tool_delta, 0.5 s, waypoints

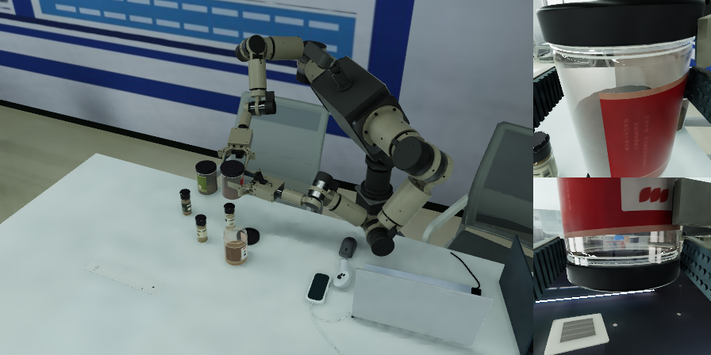R -118 1022 1556, -15 27 -95, 99 -1 -15, 74. L -114 1048 1533, -86 1 51, 51 -1 86, 76. Camera 1276, 0 56 83, 100 0 0

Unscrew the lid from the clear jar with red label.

R501497501488501496460 L500499501488500500493
